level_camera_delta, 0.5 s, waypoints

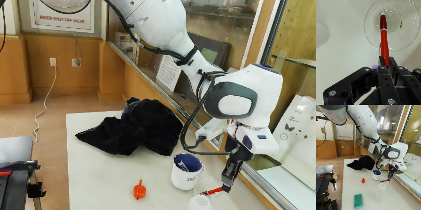R 253 432 455, -1 100 -2, 59 2 81, 10. Camera 545, 5 41 91, 99 -12 0

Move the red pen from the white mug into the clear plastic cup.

R502501501501499499490
